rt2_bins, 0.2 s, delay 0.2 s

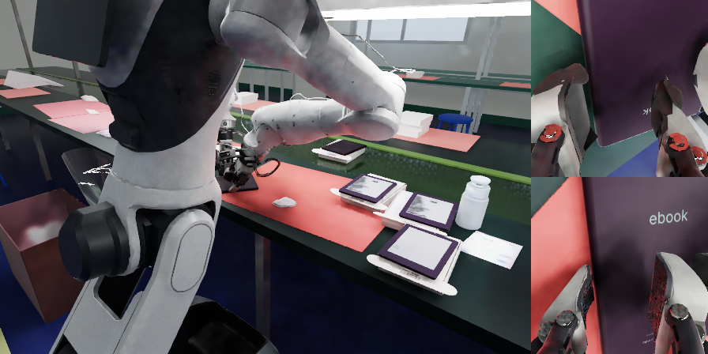R 211 85 23, -12 53 -84, 58 72 38, 40. L 260 152 26, -22 -30 -93, -52 -77 37, 40. Camera -421 -605 460, 69 60 -40, 66 -76 0

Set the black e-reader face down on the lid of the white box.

0 128 128 129 128 128 128 175 128 128 129 128 128 128 174
